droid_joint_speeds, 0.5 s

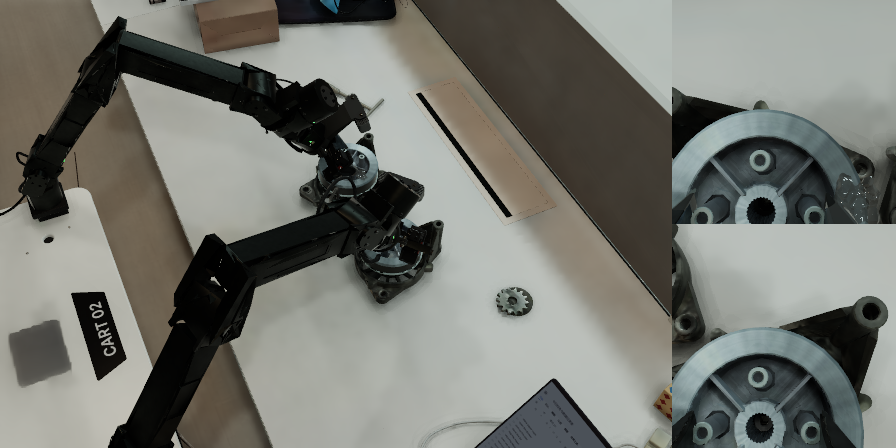R joints 18 125 103 -30 -12 -16, 526 -94 91, 48 39 -79, 62 -79 -1, 63. L joints -27 125 104 -31 -13 -15, 528 88 104, 63 -7 -78, -12 -99 0, 63. Camera 96 -806 1182, 26 56 -79, 91 -42 0

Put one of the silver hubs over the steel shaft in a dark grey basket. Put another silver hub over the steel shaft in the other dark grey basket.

[0.00, 0.01, -0.06, 0.07, 0.00, 0.00, 0.75, 0.00, 0.01, -0.03, 0.04, 0.00, 0.00, 0.76]
